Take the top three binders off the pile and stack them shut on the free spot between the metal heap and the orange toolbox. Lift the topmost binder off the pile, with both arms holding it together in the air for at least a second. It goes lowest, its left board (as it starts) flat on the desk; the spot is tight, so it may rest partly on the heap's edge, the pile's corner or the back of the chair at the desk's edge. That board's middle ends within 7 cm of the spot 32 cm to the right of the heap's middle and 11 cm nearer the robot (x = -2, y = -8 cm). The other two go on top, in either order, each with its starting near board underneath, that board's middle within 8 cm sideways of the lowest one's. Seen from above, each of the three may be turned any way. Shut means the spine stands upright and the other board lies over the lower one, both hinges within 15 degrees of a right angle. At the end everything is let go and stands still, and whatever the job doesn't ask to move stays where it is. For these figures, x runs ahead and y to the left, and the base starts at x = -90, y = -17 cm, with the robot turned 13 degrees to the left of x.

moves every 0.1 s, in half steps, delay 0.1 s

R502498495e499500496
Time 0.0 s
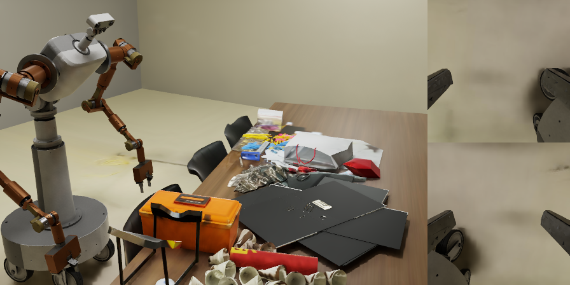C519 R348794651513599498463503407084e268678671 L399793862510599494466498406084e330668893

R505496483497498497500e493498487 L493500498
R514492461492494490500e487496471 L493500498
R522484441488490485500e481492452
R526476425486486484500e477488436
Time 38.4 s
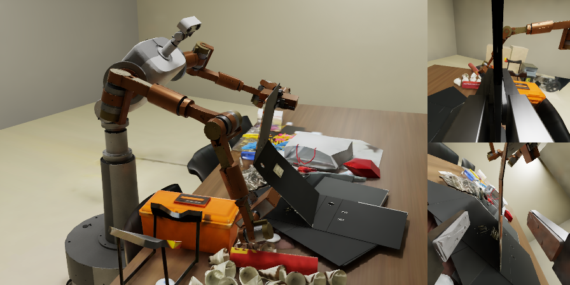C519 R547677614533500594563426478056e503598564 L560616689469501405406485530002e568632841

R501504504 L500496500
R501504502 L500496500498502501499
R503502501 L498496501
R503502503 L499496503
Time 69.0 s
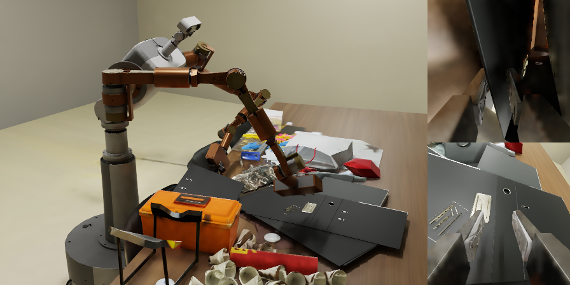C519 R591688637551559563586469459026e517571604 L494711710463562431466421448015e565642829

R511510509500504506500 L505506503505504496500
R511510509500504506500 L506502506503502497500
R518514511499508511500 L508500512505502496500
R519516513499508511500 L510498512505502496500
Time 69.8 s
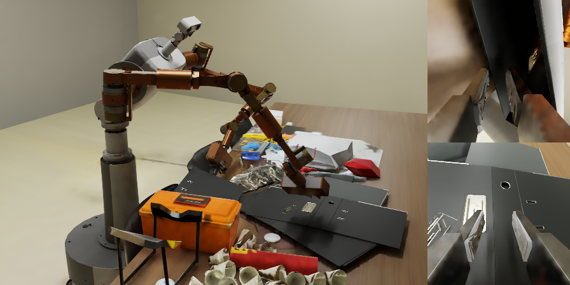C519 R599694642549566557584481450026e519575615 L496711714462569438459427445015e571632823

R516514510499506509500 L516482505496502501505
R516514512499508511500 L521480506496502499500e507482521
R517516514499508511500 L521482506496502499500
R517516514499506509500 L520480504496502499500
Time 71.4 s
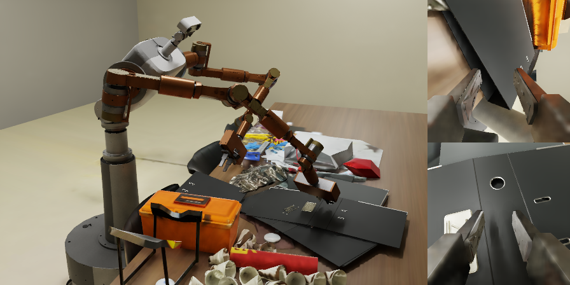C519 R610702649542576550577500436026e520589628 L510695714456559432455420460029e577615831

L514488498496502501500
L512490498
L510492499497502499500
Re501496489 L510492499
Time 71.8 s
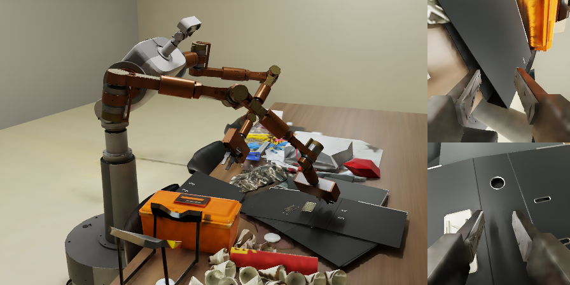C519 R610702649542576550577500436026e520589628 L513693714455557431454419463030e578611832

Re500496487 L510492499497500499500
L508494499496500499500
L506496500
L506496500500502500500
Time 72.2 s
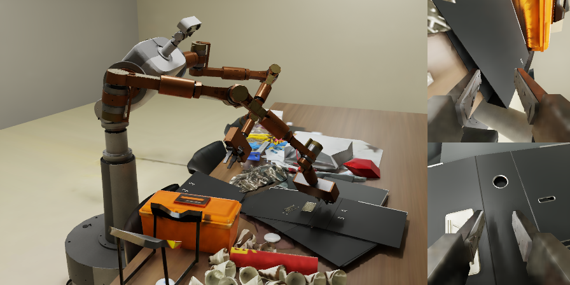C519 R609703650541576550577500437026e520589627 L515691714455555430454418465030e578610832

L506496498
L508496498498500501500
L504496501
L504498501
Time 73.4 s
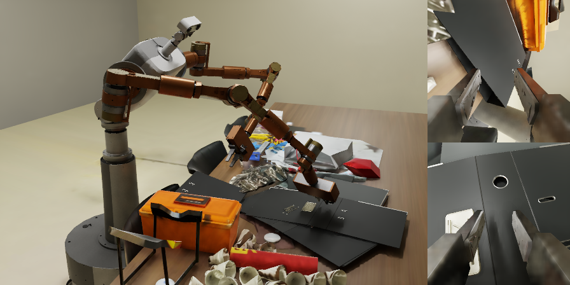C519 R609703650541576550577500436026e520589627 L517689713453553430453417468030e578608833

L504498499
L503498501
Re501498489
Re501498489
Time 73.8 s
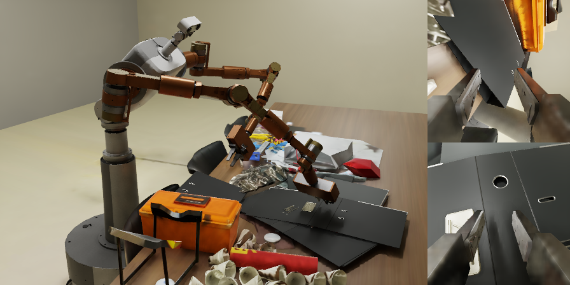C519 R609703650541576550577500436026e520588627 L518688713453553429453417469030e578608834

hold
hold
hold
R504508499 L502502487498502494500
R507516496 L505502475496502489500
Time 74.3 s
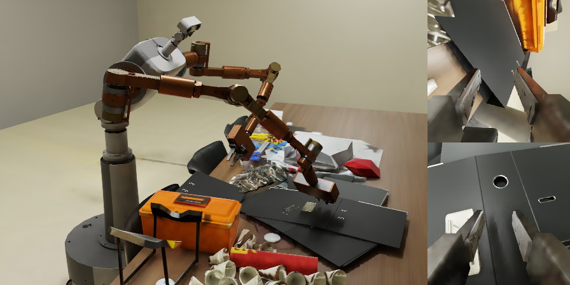C519 R609703650542576550577500436026e520589626 L518689713453553429453418469030e578608833

R506522494 L504500473496502489500
R508522493 L502500474496502489500
R509522495 L502502472498500488500
R507518496 L501500477499500490500
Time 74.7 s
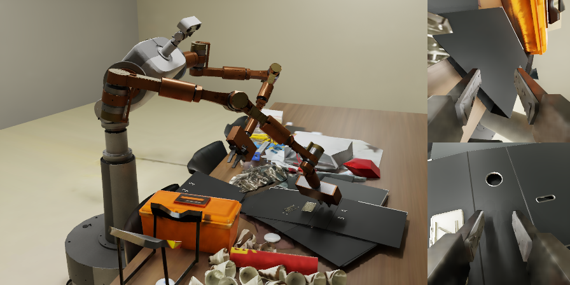C519 R612706649542576550577500436026e520594624 L519689707458555428445421472030e579609829

R501510497 L503500478497502490500
R499506498 L504500473496502489500
R500504500 L504500472496502487500
R500504500 L502500472496502487500
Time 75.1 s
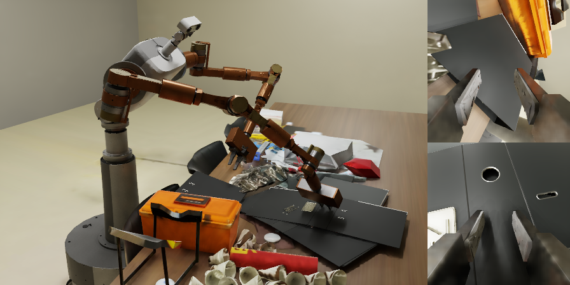C519 R612708649542576550577500436026e520597624 L520689702462557427438426474030e579609824

R500504500 L502500474496502489500
L502500479497500490500
R500504500 L503502478497500490500
R499504498 L502502474498502488500
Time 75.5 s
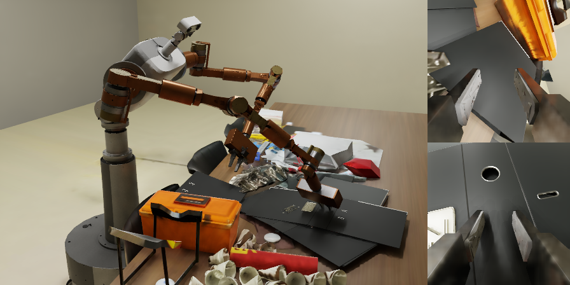C519 R612709649542576550577500436026e520598623 L521688696466558426432431476030e579610819

R497504499 L504500472498502488500e502494466
R498504501 L504498472496502489500
R500504500 L502500472496502489500
R500504500 L502500479497502490500
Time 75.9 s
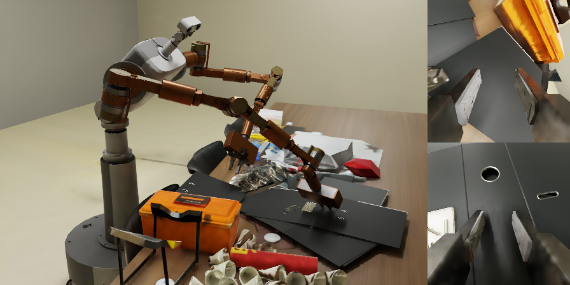C519 R613709649542576550577500436026e520598623 L521689690471560426426436478030e579610813

R500506500 L503500478496502489500
R499506498 L502500474496500489500
R499506498 L502500472496500489500
R500506500 L502502472498502488500
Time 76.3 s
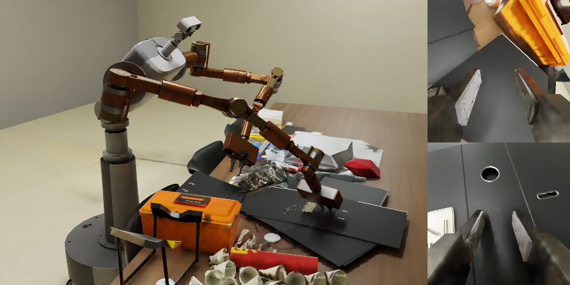C519 R613709649542575550577500436026e519599623 L522688685475560424421443480030e579611808

R499506498 L504500472498502488500e498492467
R499504498 L503500478496502489500
R496504495 L502500479496502489500
R494504489 L502500474496502489500
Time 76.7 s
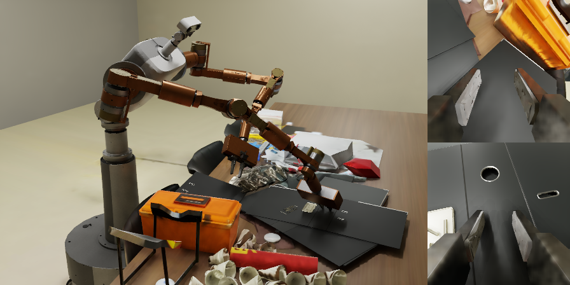C519 R613710649542575551577500436026e519600623 L523688679480561423415450483030e578610802

R494502487 L502500472496502489500
R494502487 L504500472496500489500
R494502487 L502500472496502489500
R494502489 L501502477499502490500
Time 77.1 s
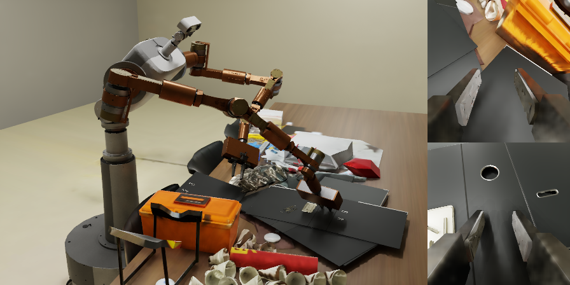C519 R612710648542575551577500436026e520599622 L524688674485560421411457484030e577611797

R494504487 L502500479499500490500
R494502487 L504498474496502489500
R494502487 L504500472496502489500
R493504485 L504502472496502489500
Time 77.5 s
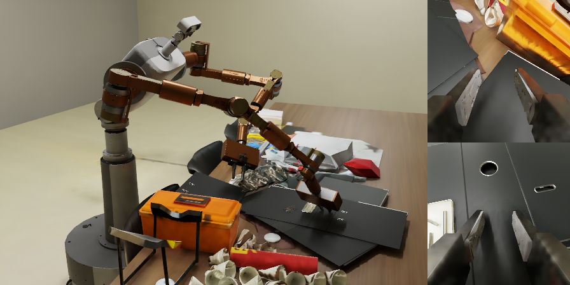C519 R611710646542575551577500436026e520598621 L525688668489560420408464486030e575610792

R493504485 L502502472496502489500
R494502487 L501500477496500489500
R494502489 L501500477496502489500
R494502487 L502500474498502488500
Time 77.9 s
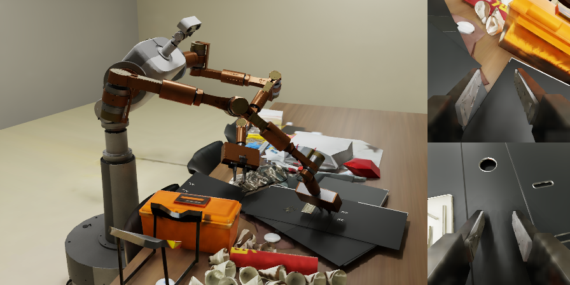C519 R610710644542575551577500436026e520597620 L526688663494558419405472488030e574611786

R492502488 L502500472498502488500
R493504485 L502500472496502489500
R493504485 L504500472496500489500
R494502487 L501500477497500490500
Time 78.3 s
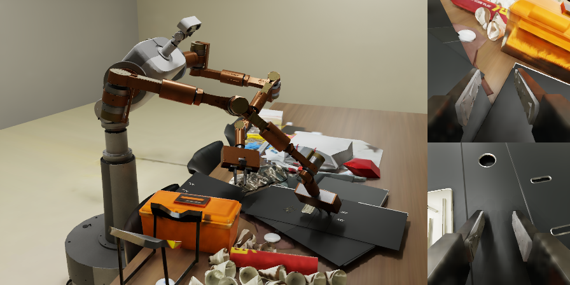C519 R609710642542575551577500437026e520596619 L527688657498557418403480489030e572610780

R492502482 L500504481503504484538
R488502474 L502508480509508476538
R489502478 L502506485507506481517
R489502478 L503504489509506482500
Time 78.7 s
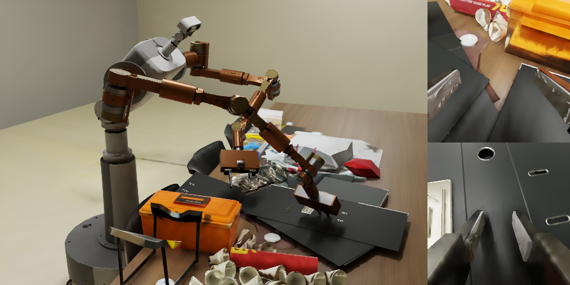C519 R608710638542575551577500437026e520595617 L527689653503559419401494492068e569604772

R488502474 L502508493514508477500
R491502478 L501504491510506480500
R495502489 L501502489510506480500
R497502497 L501508489515510474500e459444435
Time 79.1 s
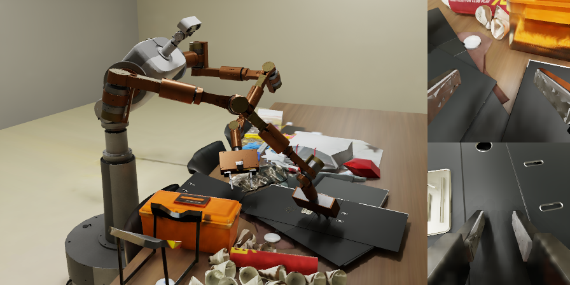C519 R606710634542575551577499437026e520594614 L528691651509565425400509496068e563593761

R499502496 L503508489518510469500
L502510487518510469500
L500510487518510471500
L500508487516510470500
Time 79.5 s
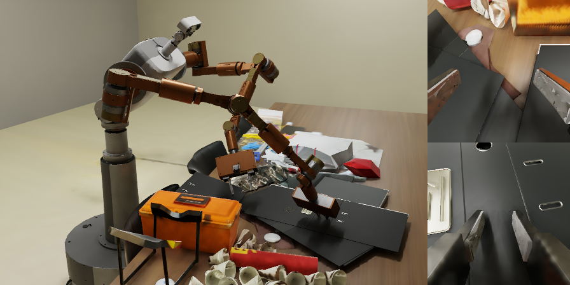C519 R606710634542575551577499437026e520594614 L528694650519572433405530506068e552581746

L501508489516512470500e435474447
L501508489516510472500e443484457
L498506492510504484500
L500506494508504485500
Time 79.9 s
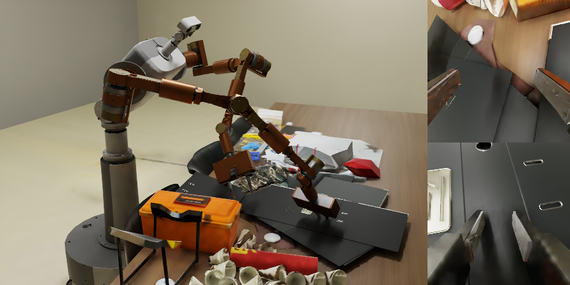C519 R606710634542575551577499437026e520594614 L528696648529574440414547517068e538575735

L502508493512506479500e466504477
L500506492511506482500e481514485
L498508494510506486500
L501508496510506484500
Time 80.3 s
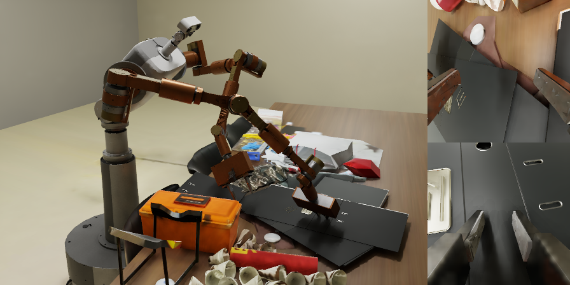C519 R606710634542575551577499437026e520594614 L529697647537574444422557524068e532576731

L498506494508504485500e491522492
L498504494508504487500e509532501
L499508498507502489500
L499506496505504490500
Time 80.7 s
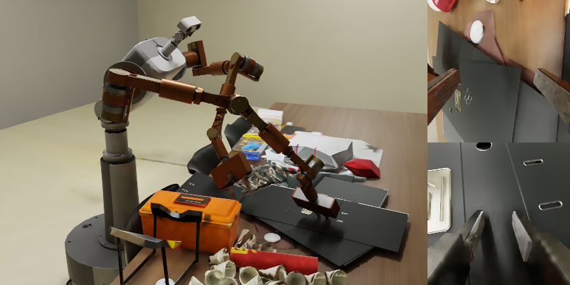C519 R606710634542575551577499437026e520594614 L530698646543573448429564531068e529579729

L499504496505504490500e509528501
L501504496505504490500e519538507
L499508496506502492500
L499506498506502492500
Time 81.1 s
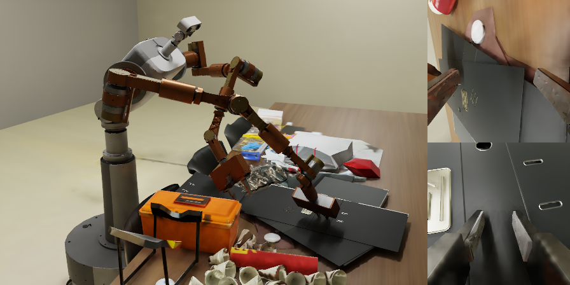C519 R606710634542575551577499437026e520594614 L531698645548572450436568536068e529584728

L497504497506504492500e514534506
L499504496506504492500e523546512
L499506498504500492500
L499506496506502492500
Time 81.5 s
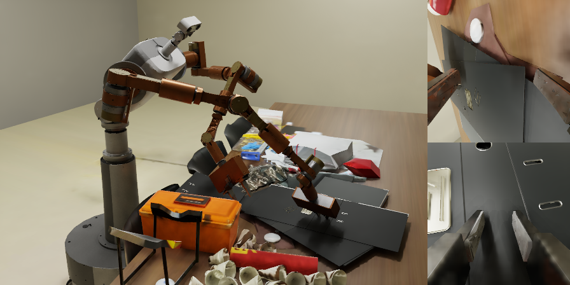C519 R606710634542575551577499437026e520594614 L531699645551571452441570540068e530589729

L499506496506504492500e508538506
L499504496505504490500e518548511
L498508501505500494500
L498504501
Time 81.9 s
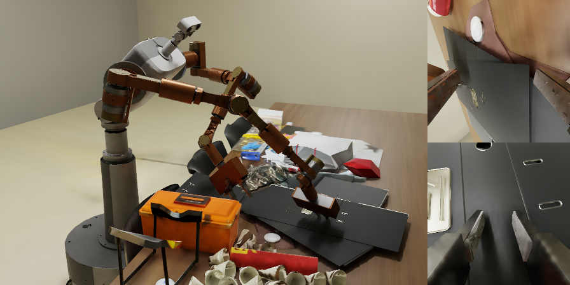C519 R606710634542576550577499437026e520594614 L531700644555569454447572544068e530595729

Le508512506
Le510512505
hold
hold
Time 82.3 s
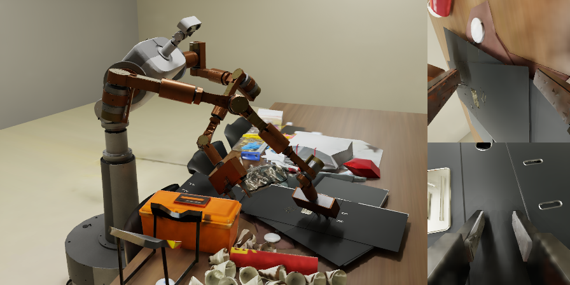C519 R606710634542576550577499437026e520594614 L530700643556569454447572544068e530597730

hold
R498506501
R498510501
R496506493 L496502499e519530515
R493504485 L494502502e525538519
R493506483 L495506506501502502500
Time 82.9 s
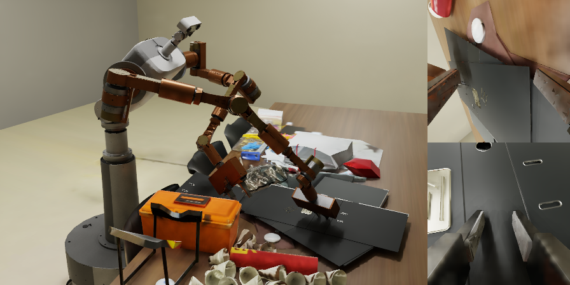C519 R606710633542575551577500437026e520594613 L530700644556569454447573544068e532599731

R491506486 L495504504
R491504486 L496500501
R491504486 L496500499e515532514
R492506488 L496500499e516540518
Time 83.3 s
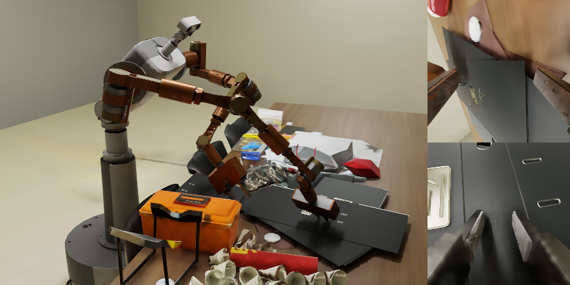C519 R605710631542575551577500437026e520594612 L530699644555569453448572545068e534602733

R495504489 L495506504
R495504491 L495504504
R495504491 L496502501
R494504494 Le510528512
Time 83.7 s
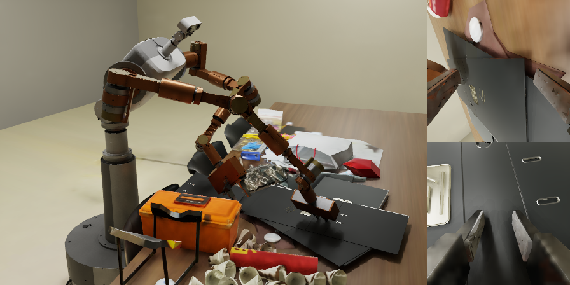C519 R604710629542575551577500437026e520593611 L530700645556569454448572545068e536607735

R493504492 Le511532515
R495504491 L497506503
R496506493 L496502501
R496506495 L497502499
